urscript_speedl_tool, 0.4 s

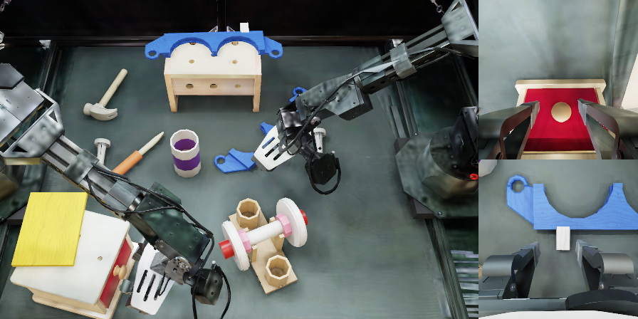R 77 813 541, -22 96 16, 69 3 73, 41. L -174 797 285, -52 85 13, -26 -1 -97, 47. Camera 857, 2 84 55, 100 -2 0

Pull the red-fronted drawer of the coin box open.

speedl(in_tool([-0.007, 0.002, 0.035, -0.01, -0.01, -0.01]), a=5) # right
rq_move(87) # right
speedl(in_tool([-0.016, -0.001, 0.031, 0.00, 0.00, 0.00]), a=5) # left
rq_move(62) # left
